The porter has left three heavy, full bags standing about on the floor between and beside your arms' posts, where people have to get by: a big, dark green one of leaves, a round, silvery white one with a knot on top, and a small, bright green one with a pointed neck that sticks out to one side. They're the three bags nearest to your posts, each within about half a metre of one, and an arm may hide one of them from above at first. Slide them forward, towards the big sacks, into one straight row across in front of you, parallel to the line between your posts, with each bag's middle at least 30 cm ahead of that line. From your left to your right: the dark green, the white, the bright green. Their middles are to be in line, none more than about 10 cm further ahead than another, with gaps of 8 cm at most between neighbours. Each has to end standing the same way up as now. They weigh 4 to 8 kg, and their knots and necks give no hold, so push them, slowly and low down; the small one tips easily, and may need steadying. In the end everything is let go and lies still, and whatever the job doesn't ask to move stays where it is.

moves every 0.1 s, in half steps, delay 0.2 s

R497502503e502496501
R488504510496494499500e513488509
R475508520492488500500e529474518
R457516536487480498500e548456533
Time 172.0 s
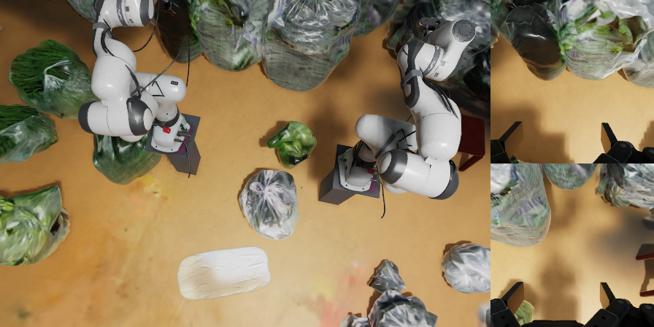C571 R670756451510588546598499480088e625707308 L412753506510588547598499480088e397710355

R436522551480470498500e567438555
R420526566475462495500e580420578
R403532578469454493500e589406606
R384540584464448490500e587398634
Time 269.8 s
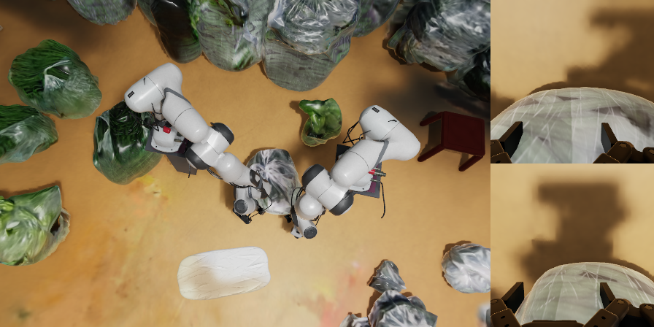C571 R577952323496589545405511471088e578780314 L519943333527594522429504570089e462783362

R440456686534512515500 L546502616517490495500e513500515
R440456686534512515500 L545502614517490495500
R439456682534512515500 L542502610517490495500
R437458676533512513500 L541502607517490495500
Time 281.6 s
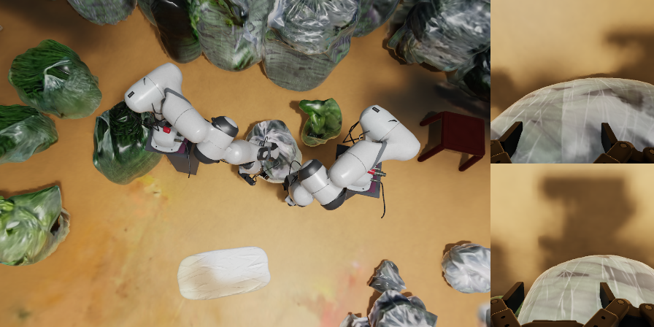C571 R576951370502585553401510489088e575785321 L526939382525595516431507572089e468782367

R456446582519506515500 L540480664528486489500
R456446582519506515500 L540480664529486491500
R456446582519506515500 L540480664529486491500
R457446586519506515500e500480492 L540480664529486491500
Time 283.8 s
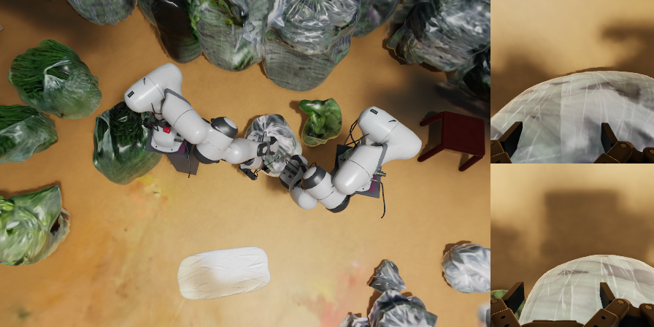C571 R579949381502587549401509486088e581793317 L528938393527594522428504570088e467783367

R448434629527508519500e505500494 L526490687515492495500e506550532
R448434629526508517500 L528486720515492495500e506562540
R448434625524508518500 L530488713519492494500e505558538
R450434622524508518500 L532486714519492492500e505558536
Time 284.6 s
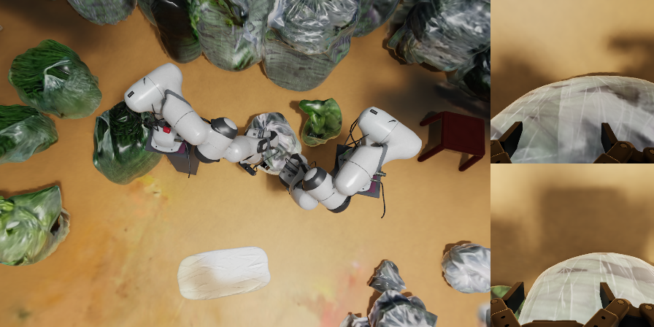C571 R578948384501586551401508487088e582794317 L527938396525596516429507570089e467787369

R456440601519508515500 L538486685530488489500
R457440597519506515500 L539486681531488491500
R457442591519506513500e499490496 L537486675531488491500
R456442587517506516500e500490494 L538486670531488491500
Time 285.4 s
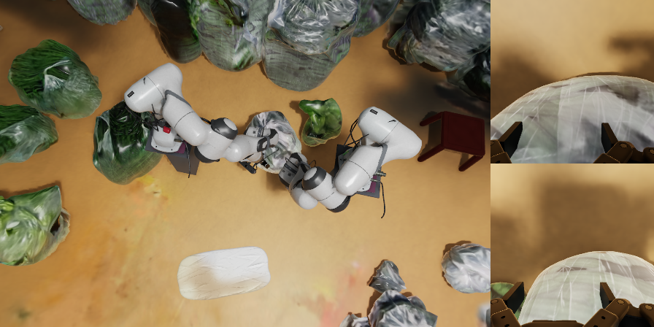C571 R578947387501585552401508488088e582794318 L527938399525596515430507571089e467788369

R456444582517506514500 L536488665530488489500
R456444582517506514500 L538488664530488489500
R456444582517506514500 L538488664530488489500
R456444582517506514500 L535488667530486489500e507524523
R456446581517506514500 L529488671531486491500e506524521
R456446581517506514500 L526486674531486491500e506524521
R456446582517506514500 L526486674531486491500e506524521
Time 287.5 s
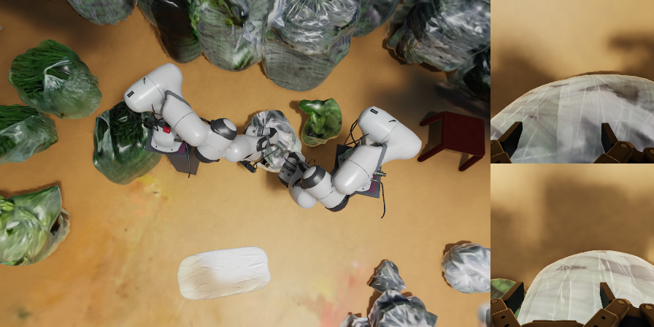C571 R577947388500585552401508487088e580794319 L527938401526595516430507571089e467788369

R500500500500500500500 L525488662529488491500
R499498498 L525488662529488491500
R504496501 L525488662529488491500
R507492502 L525488662529488491500
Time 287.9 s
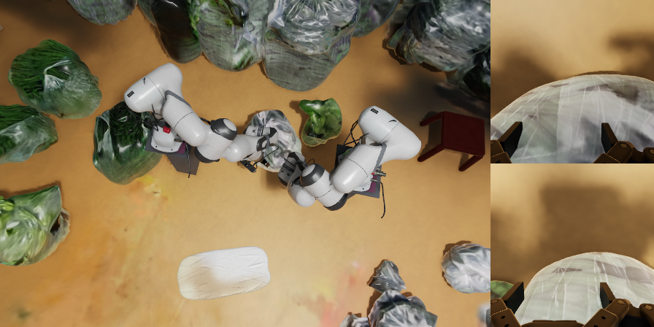C571 R576948388499586552401507486088e579794320 L527938401526595516430507571089e467788369

R507492502 L525488662529488491500
R507490502 L525488662529488491500
R503486518e501498498 L525488662529488491500
R494474556507504502500e477488522 L525488662529488491500
R482460604510508505500e449476558 L525488662529488491500
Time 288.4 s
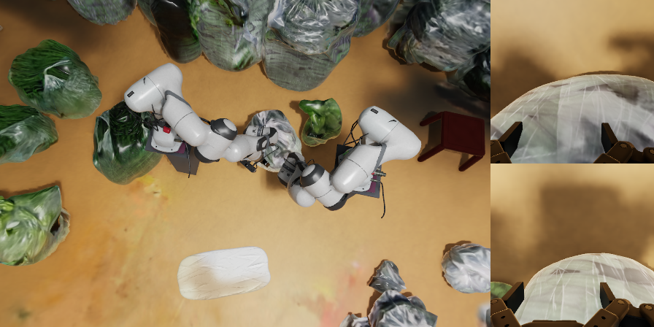C571 R576948388498586552401507485088e579794321 L527938401526595516430507571089e467788369

R472448653512512511500e422464595 L525488662529488491500
R466438690515516514500e407456621 L525488662529488491500
R464436703516520518500e414458621 L524488660529488491500
R463438691519520519500e434466600 L523488650527488492500
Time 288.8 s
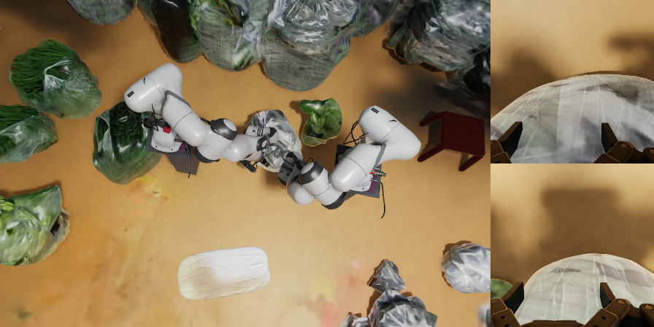C571 R576948390499587550402510482088e576793324 L527938403526595517429507570089e467789369

R461440673521518521500 L523490631525490492500
R457440653524514522500e470478545 L521492609521492494500
R457440647524512522500 L520492607519492494500e505516515
R457440647524512522500 L520492605519492494500
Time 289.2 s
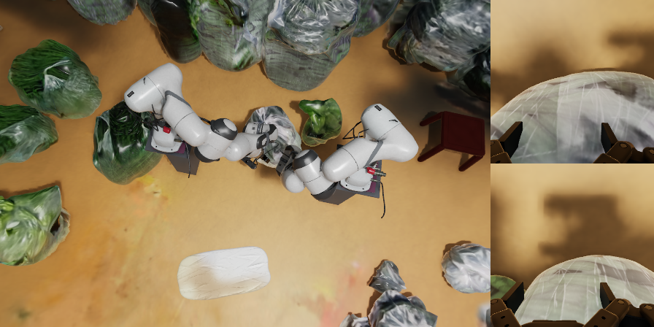C571 R577948396502588548402511485088e570791333 L528937408526594520428505569088e467789370

R457440647524512522500 L520492605519492494500
R457440645524512522500 L522492604519492494500
R456440643524514522500 L520492600519492494500
R455440639524512522500 L520492599519492494500
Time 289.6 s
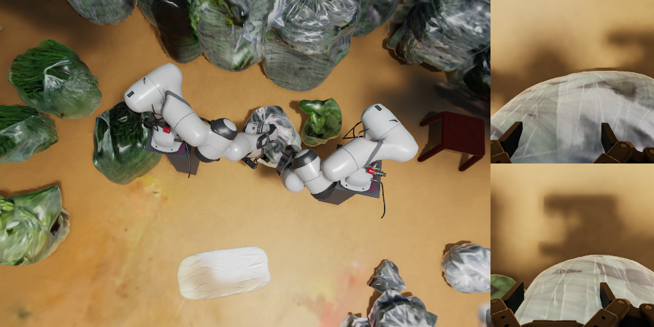C571 R577948397502587549402510485088e570791333 L528937409526594521428505569089e467789370

R456440637522512523500 L519494597519492494500
R456440635522512523500 L519494595517494495500
R456440635521512521500 L521490615517492495500e511514524
R456440635523512520500 L523480658517492495500e529510546
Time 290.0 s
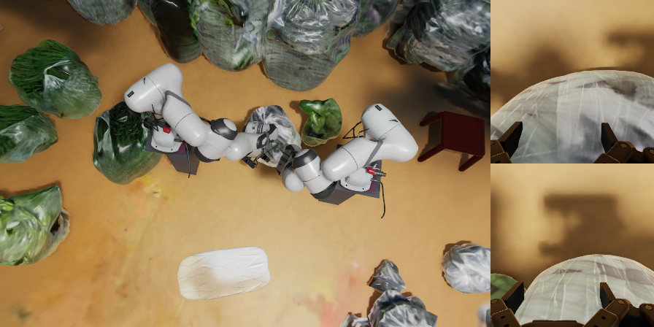C571 R577948397501587549402510485088e570791333 L528937410526594521428505569089e467789370

R456440635523512520500 L525470704517492495500e544506568
R456440635523512520500 L524470702517490495500e543506566
R454442629521512521500 L527466718521490494500e545504572
R454442629521512521500 L527466718521490494500e545504572
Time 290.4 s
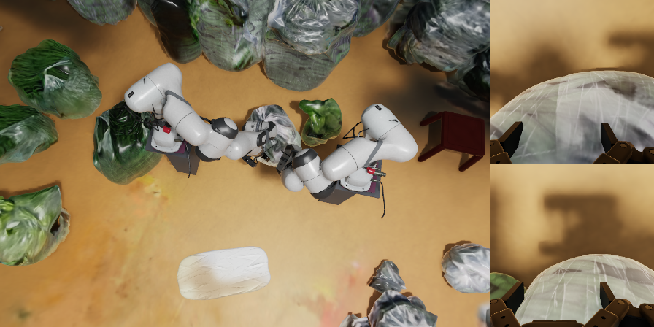C571 R577947398501587549402510485088e569791334 L528937410526594519429506570088e468789372

R457444624520512519500 L527468709524488495500
R457446614518512518500 L531466697527490494500e531502553
R457444614518512518500 L531466696527490494500e530502551
R458446607518510518500 L530468687527486494500
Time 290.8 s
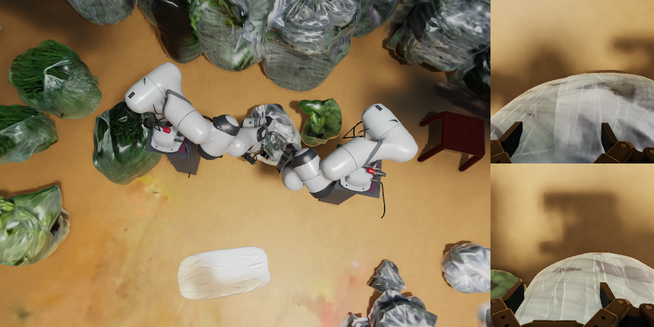C571 R577947401500586551401509486088e569791334 L527937414526595516430507571089e470789374

R459448598516510518500 L532468680529486493500e522502539
R459448598515510516500 L532468679529486493500
R460450594515510516500 L531468675529486493500
R459450590515510516500 L531470670529486491500
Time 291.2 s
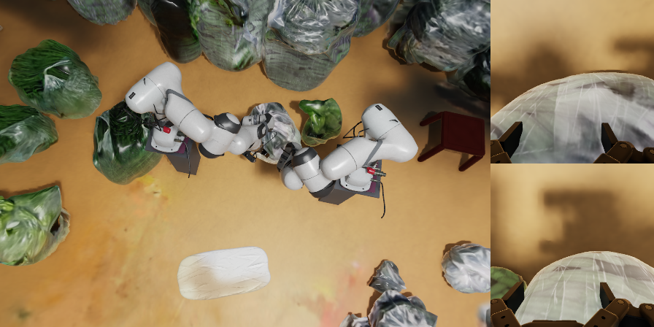C571 R577946403500586552401508486088e569791335 L527937416526595515430507571089e471789376

R459452586514508517500 L532470664529486491500
R460452581513508515500 L530470660529484491500
R460454579513508515500 L530470658529484491500
R460454579513508515500 L530470658529484491500
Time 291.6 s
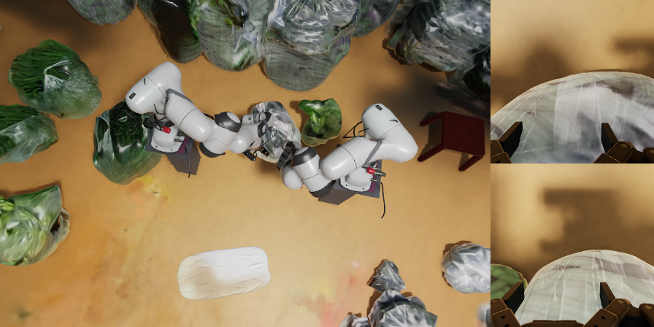C571 R576946404500585552401508487088e568791336 L527936418526595516430507571089e472789377

R460454579513508515500 L530470658529484491500
R459450598513508515500e477476534 L530470658529484491500
R457446641513508515500e461470577 L529470656529484491500
R456442685513508515500e447462619 L529470656529484491500
R457440700512512517500e446460636 L531472654527486492500
R500500500500500500500 L529472644525488492500
R500500500 L530472639525488492500
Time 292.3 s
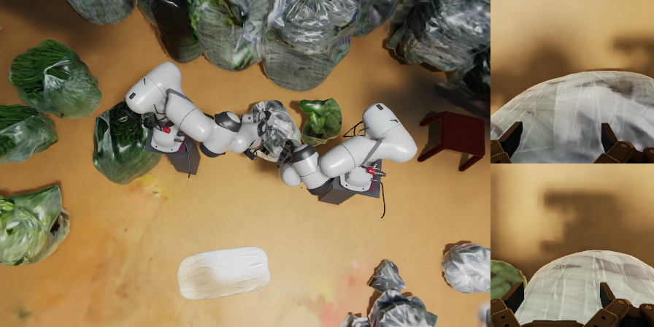C571 R577946407501586551402510485088e567790338 L527936420526595517429506571089e472789377

R499500498 L530472639525488492500
L530472639525488492500
R495496497 L530472639525488492500
R494496495 L530472639525488492500
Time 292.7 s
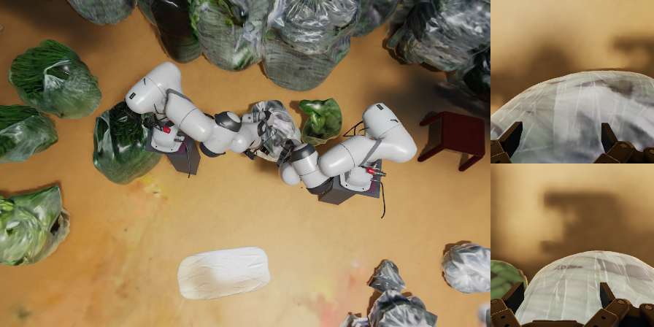C571 R578946407501586552402510484088e567791339 L527936420526595517429506571089e472789377

R493494496 L530472639525488492500
R493494496 L530472639525488492500
R493494496 L530472639525488492500
R494494495 L530472639525488492500
R497494497 L530472639525488492500
R499496496 L530472639525488492500
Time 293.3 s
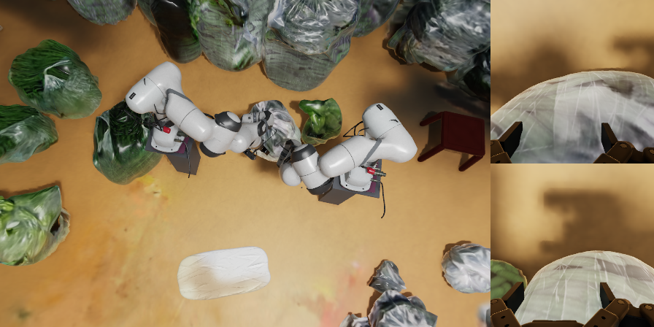C571 R577946407500586552402510484088e567791338 L527936420526595517429506571089e472789377

R499496498 L530472639525488492500
R501496498 L530472639525488492500
R502496499 L530472639525488492500
R504496499 L530472639525488492500
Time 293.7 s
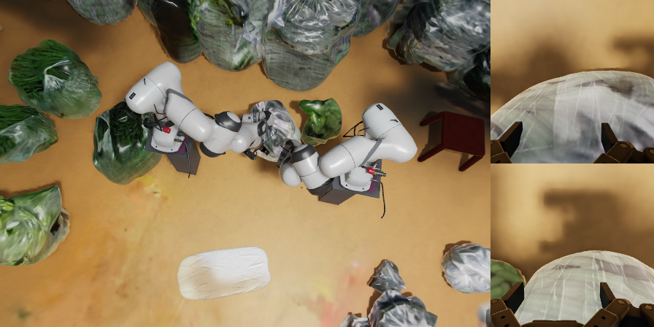C571 R576946407500586552402509484088e568791338 L527936420526595517429506571089e472789377

R504496501 L530472639525488492500
R504496501 L530472639525488492500
R504496501 L530472639525488492500
R497486530501504502500e487490521 L530472639525488492500
R481464594507508508500e469474562 L530472639525488492500
R470440660511512515500e455458604 L530472639525488492500
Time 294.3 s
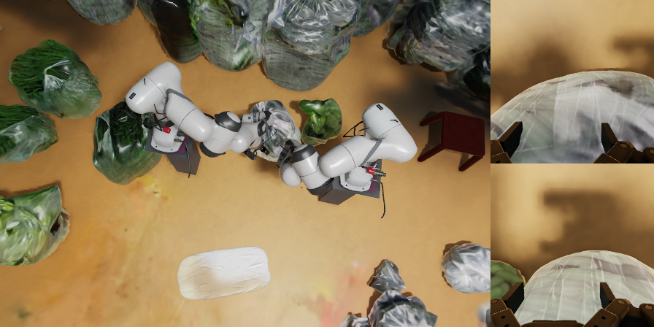C571 R576946406500586552402509484088e567790339 L527936420526595517429506571089e472789377

R468430690514514519500e450452622 L530472639525488492500
R468434688519514519500e458458609 L530474639525488492500
R464436683521512521500e468468587 L527474630523488493500
R463438681524508522500 L527474630523488493500
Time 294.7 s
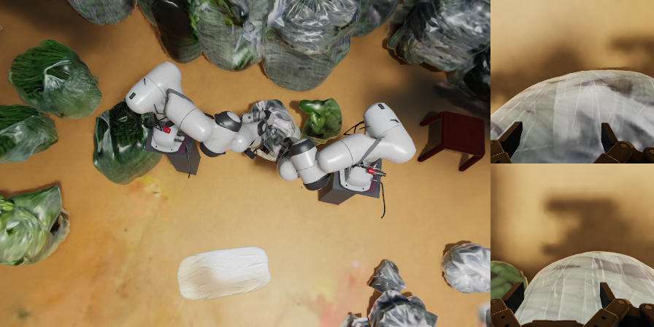C571 R577945407502588548401510487088e564788344 L528936421526595518429506570089e472789377

R461440673524508522500 L527476621523488493500
R458442657524506522500e482478551 L526478605519492494500
R457444653525504521500 L525478601519492494500
R455446648523506520500 L524480597519492494500
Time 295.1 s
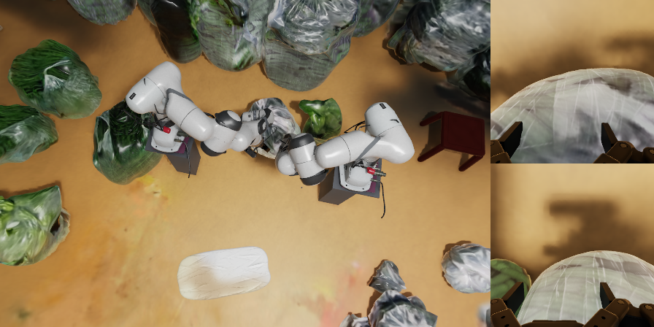C571 R578944412503588548401510488088e563787348 L528935425526594520428505569089e473789378

R453448640523504520500 L522482592517492495500
R452450636523504520500 L521482588517494495500
R451450634523504520500 L520482586517494495500
R451450634523504520500 L520482584517494495500
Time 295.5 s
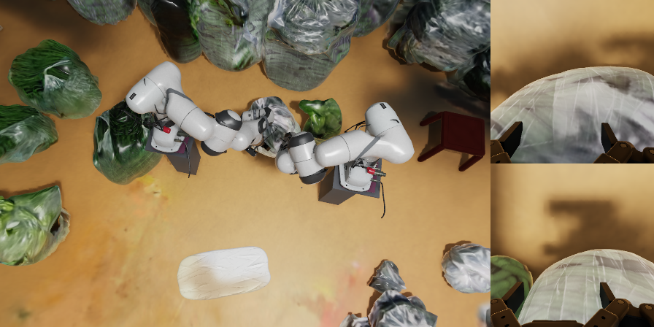C571 R578943413503588548401509489088e562786349 L529935427526594522428504569089e473789379

R451450632523504520500 L520482584517494495500
R451450632523504520500 L521482602515494495500e512506526
R451450632523504520500 L524482645515494495500e530502562
R451450632523504520500 L523480692515494495500e547500599
R451450632522504518500 L522480709515492495500e552498614
R449452627520502519500 L521478703518488497500e543498600
R448454623520502519500 L522478700522490495500e538502589
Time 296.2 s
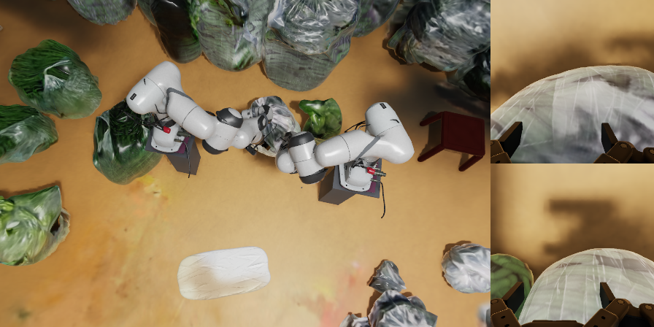C571 R579943415503587549401509490088e562786349 L529935429527595518429507570088e475789382

R447454621520502519500 L521478699522488495500e538502589
R448456616520502519500 L521480692524488495500
R448458610519502519500 L524480687528488496500e522506564
R448458610518502518500 L523480685528488496500e522506564
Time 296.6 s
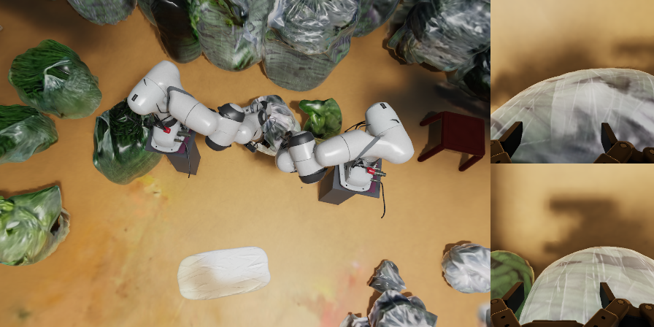C571 R579942416503587550401509490088e562786350 L529935430526595516429508570089e477788385

R449460606518500518500 L524480679528486496500
R448464597516500518500 L524480673527486494500e518508551
R448464597518500518500 L525480670528486496500e515508550
R448464596515500516500 L524480668527486494500
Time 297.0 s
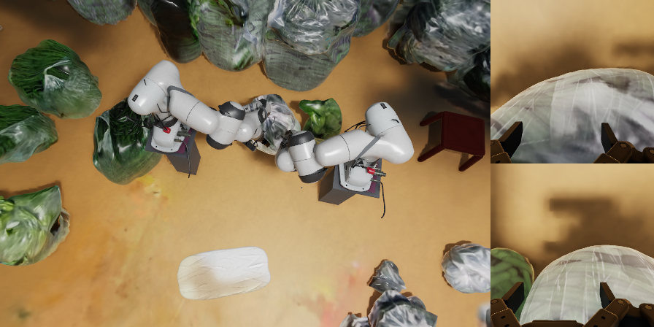C571 R579941418503586551401508491088e562786350 L528935432526595515430508571089e478788387

R449466593515500516500 L523482664528484496500
R450466589515500516500 L524482660528484496500e513508542
R449468587515500516500 L523482658528486496500
R449468585515500516500 L523482656527486494500
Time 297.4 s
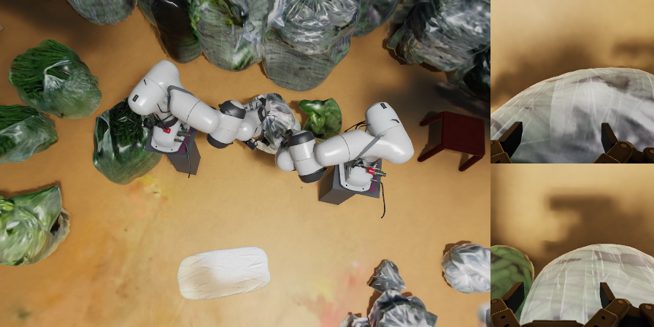C571 R579941419502586551401508491088e562786351 L529934434526595515430508571089e478788388

R449468585515500516500 L523482656527486494500
R451468613515500516500e487488548 L523482656527486494500
R457466666514500517500e484488597 L523482656527486494500
R464464695514500517500e483488622 L523482656527486494500
R462466690515502516500e484490618 L524482652528486496500
R459468674518504518500 L522482640526488496500
R451468668519500519500e492494582 L522484631524488495500
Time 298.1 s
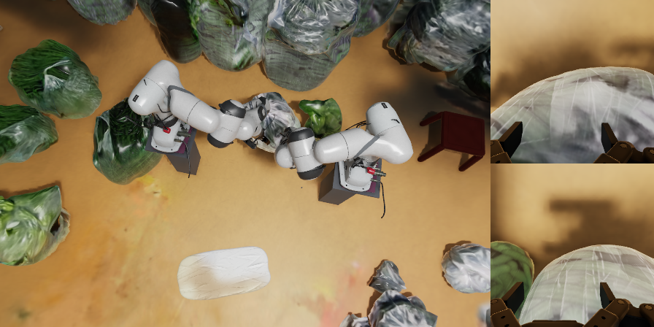C571 R580940423503587549401509490088e561785354 L529934437527595517429507570089e478788389

R452470663519500519500e492496582 L522484631524488495500
R450472658519502521500 L520484626524488495500
R448472646520502519500e496498562 L519486616522490495500
R446472644520500519500 L518486614522490495500
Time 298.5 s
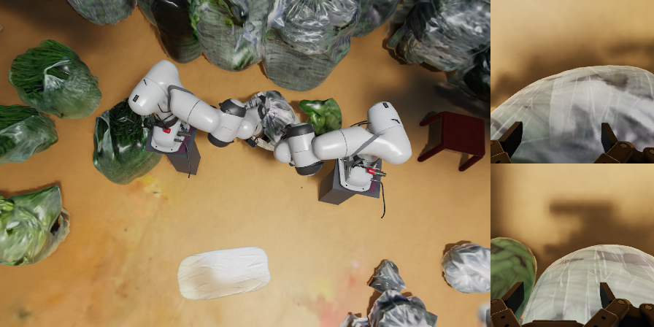C571 R581940426504587549401510491088e560785358 L529934439527595518429506570089e479788390

R445472642520500519500 L518486612522490495500
R444472638520500519500 L517486610520492496500
R444472637520498519500 L518486605520492496500
R444472632520498519500 L517486604520492496500
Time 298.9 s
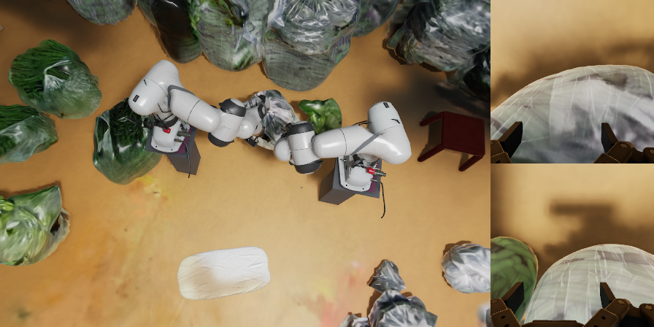C571 R581940427504587549401509491088e560784360 L529934441527594519428506569089e479788390

R444472630520498519500 L517486602520492496500
R443472628520498519500 L516488600520492496500
R443472628520498519500 L516488600520492496500
R443472628520498519500 L521486623518492497500e511508543
R443472628520498519500 L530484666518492497500e522506585
R443472628520498519500 L533482691517492495500e527506609
R443472628520498519500 L533482691519492494500e525506603
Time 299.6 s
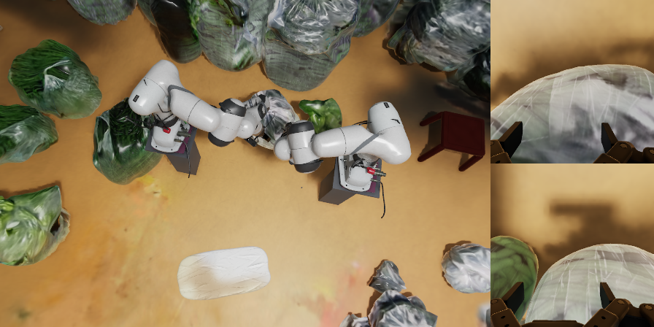C571 R581940428504587549401509492088e560784361 L530934441527595519428506570089e479788392

R441474623520496519500 L531482683522488495500
R439474615518496518500e498498534 L529482675526486496500e514508567
R438476613518494518500e498498534 L531482675528488496500
R438476611518494518500 L530482673528486496500
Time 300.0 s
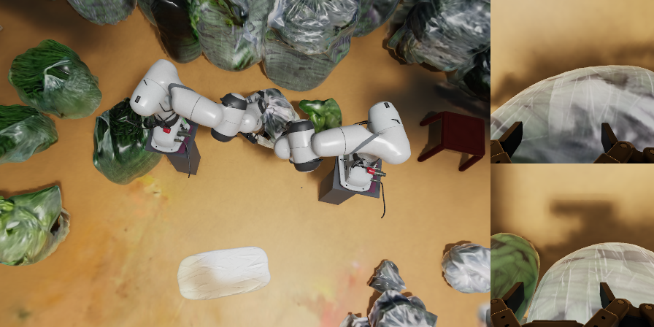C571 R582939430504587550401509493088e560784362 L530934443527595515430509571089e481788396

R438476611518494518500 L531480675528488496500e509510558
R438476611518494518500 L530480673527488494500
R437476609518494518500 L531480670527486494500
R436478605518494518500 L530480666527486494500
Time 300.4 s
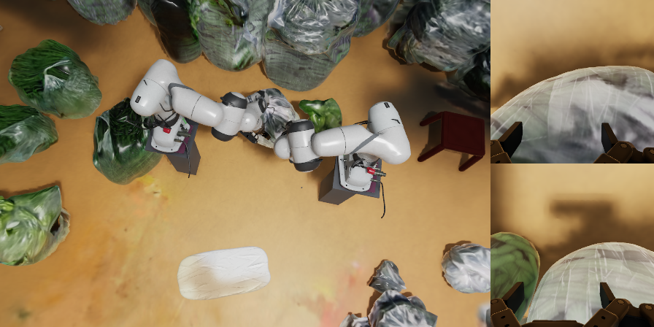C571 R582939431504587550401509493088e560784362 L530934444527595515430509571089e481788397

R437478601516494518500 L528482661527486494500
R436480597515494516500 L529482656527486494500
R436480593515494516500 L529482654528488496500
R436480591515494516500 L528482652528488496500
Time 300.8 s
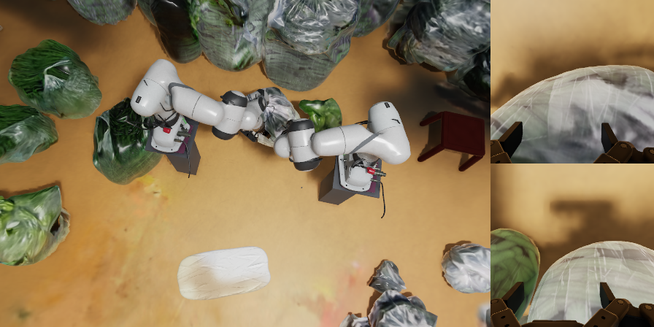C571 R582939432504586551401509494088e560784363 L530934446527595515430509570089e482787399

R436480591515494516500 L527482651528488496500
R436480591515494516500 L527482651528488496500
R435480589515494516500 L511476603521488500500e508490519
R435480589515494516500 L474466512509488510500e510450486
R435480589515494516500 L452460460501490516500e511426467
R435480589515494516500 L452460460500490515500e511430467
R435480589515494516500 L471464459499496509500
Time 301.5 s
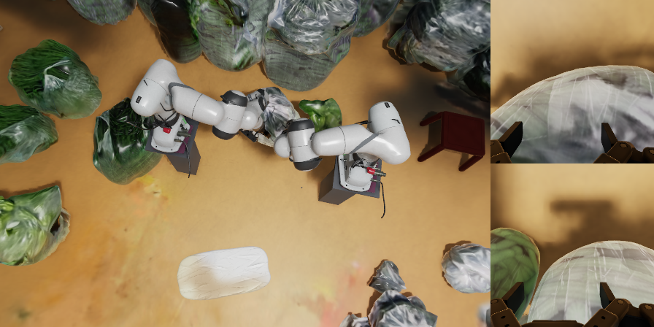C571 R582939433504586551401509494088e560784363 L528933446523596517428506569088e482786398

R435480589515494516500 L491470469
R435480589515494516500 L499476477
R435480589515494516500 L505480482
R435480589515494516500 L507482481
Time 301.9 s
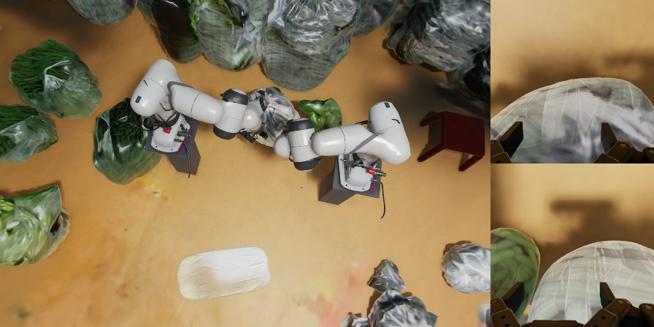C571 R582939433504586551401509494088e560784363 L523931443519597517426503567088e483781396

R435480589515494516500 L507484483
R435480589515494516500 L507488488
R435480589515494516500 L502494493
R435480589515494516500
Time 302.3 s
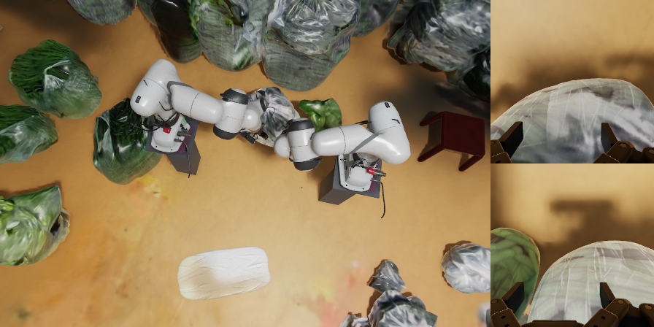C571 R582939433504586551401509494088e560784363 L524929441519597517426503567088e483779395

R435480589515494516500
R435480589515494516500 L499504504
R435480589515494516500 L501502504
R435480589515494516500 L503502503
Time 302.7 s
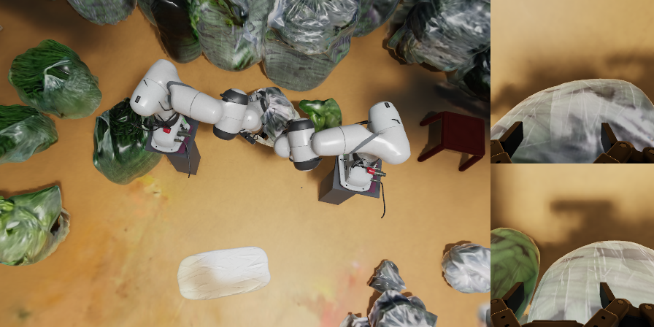C571 R582939433504586551401509494088e560784363 L524928441519597517426503567088e483778395

R435480589515494516500 L503502503
R435480589515494516500 L503502503
R435480589515494516500 L503502503
R435480589515494516500 L503502503
R435480589515494516500 L502502501
R435480589515494516500 L504502501
R435480589515494516500 L504502501
R435480589515494516500 L504502499
R435480589515494516500 L504502499
R435480589515494516500 L504502499
R435480589515494516500
R435480589515494516500
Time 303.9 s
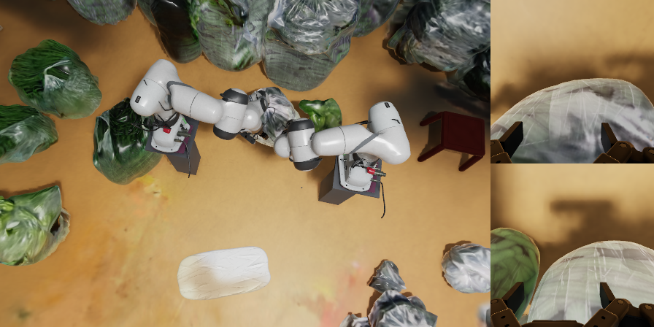C571 R582939433504586551401509494088e560784363 L524928441519597517426503567088e483778395

R435480589515494516500
R435480589515494516500
R450480563512494513500 L489474504501496502500
R464480538509496510500 L481446506501492502500
R477480513507496508500 L473418506499490502500
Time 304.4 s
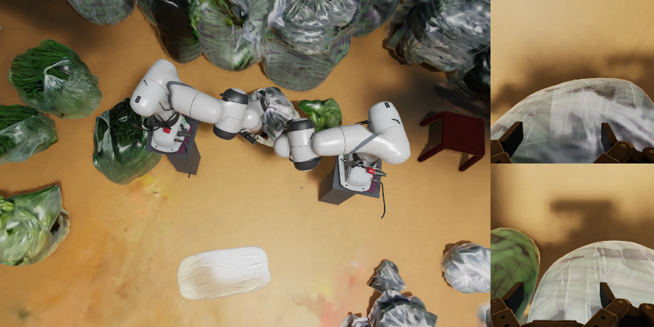C571 R582939433504586551401509494088e560784363 L524928441519597517426503567088e483777395

R479476487504500507500e490460503 L466396506499488504500e513378502
R484472461499502504500e488448502 L459382504499486504500e511358507
R489472436494502502500 L452376500500486506500
R493480442494498500500 L455402497498488507500
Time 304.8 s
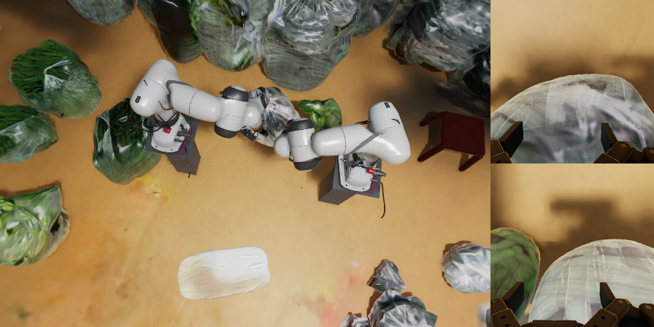C571 R581937432504586552400507496088e559782362 L523920444518597518423503564088e484770395

R491450438490500503500 L445392498498488507500
R491420436490502507500 L437380500499486509500
R488388439486504510500 L427362514498484507500e476328539
R482366443486506515500e498320549 L422346526497482505500e465312549
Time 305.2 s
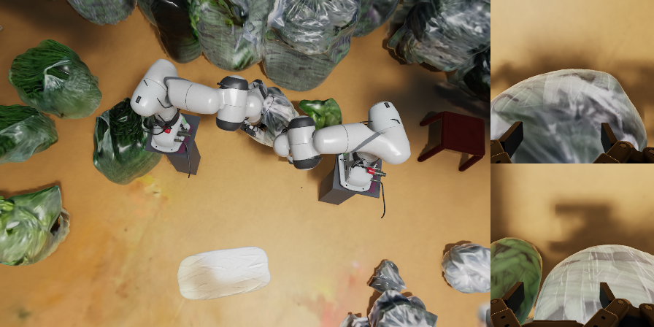C571 R581932424505588548400507499088e558772362 L518907446515597518419502559088e485754397

R483394459488504514500e502352556 L436376517497486505500
R484386469489508512500 L430378526497486505500
R489380476488508508500 L430380532497486503500
R487366479487508506500e537340553 L424372546497486503500
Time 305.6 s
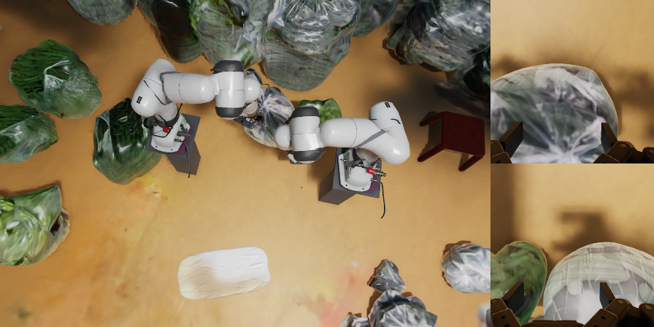C571 R580916417504590543400502503088e558754364 L511891451512597519415500552088e482737403

R487352479487510504500e550332547 L421366558497484503500e418338594
R487342485486510502500 L422368566496484501500
R489338491486510502500 L425368569496484499500
R489380493490504503500 L444400542496490499500e390368605
